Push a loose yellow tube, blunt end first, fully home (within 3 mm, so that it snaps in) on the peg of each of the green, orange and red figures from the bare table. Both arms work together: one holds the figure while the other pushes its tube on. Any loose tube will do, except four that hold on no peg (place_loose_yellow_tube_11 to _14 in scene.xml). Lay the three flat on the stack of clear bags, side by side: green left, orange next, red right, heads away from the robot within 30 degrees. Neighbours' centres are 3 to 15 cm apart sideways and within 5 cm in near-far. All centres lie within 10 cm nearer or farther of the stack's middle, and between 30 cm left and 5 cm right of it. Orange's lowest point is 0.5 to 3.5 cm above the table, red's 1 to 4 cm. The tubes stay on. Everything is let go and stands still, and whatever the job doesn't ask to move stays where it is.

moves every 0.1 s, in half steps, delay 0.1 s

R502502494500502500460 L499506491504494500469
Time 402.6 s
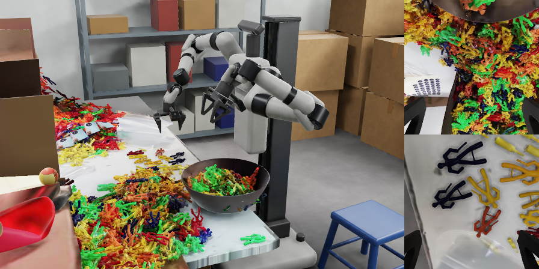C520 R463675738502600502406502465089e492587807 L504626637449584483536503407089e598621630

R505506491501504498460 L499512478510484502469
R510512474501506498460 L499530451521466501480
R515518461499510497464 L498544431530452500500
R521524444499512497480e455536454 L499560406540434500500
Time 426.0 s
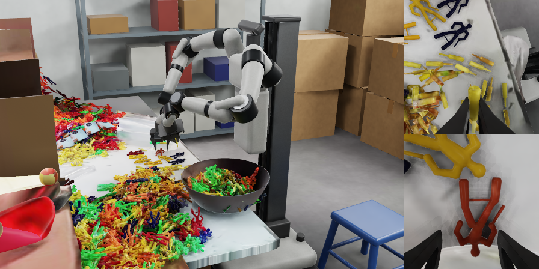C520 R450708759500600500400500502051e485588795 L473672700520581555596473505008e535613626

R494512500
R492504499
R492502499
R491502501500500500495
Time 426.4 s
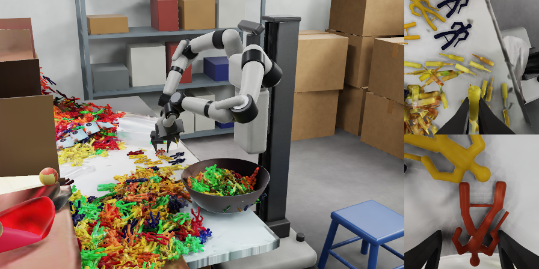C520 R451709759500600500400500502050e484589794 L473672700520581555596473505008e535613626

R492502499500500500495
R492504499500500500490
R494502500500500500490
R498502499500500500490
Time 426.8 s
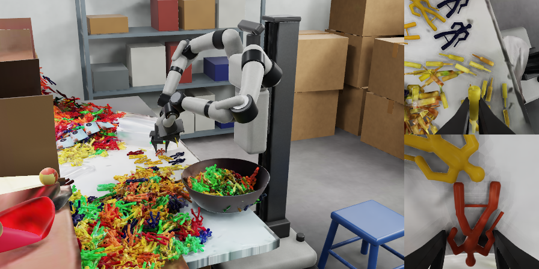C520 R450709759500600500400500502040e484589794 L473672700520581555596473505008e535613626

R500502500500500500491
R500502500500500500495
R498494499500500500495 L496500505504496495500
R498484499500500500495 L491502507508490490500
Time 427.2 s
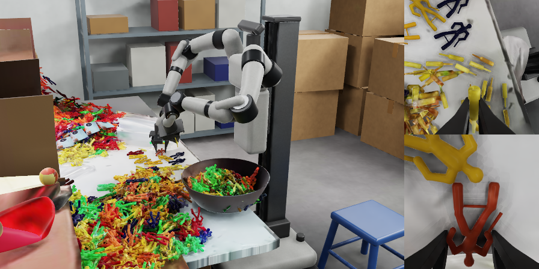C520 R450709759500600500400500502039e484588794 L473672700520580556596472505008e535614626

R492462499500494500505 L478508520516474474500
R487442500501488503500 L469514531524462460500
R467428496501468509500 L455518545534450449500
R457424488500452511500 L449518556541442443500
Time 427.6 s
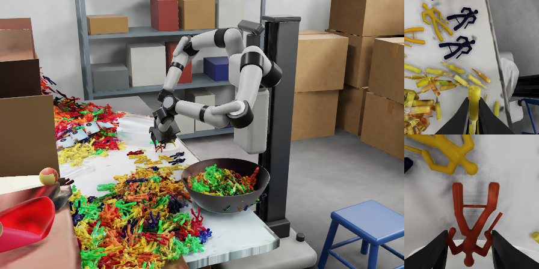C520 R447699757496600499401496485039e487581795 L464673705520562576578443526008e530625633

R440428484503430516500 L448522560540440438500
R429434480503414520500 L451522563540442438500
R427440479505408521500 L458518568535454451500
R425442478505408521500 L468518569529464462500
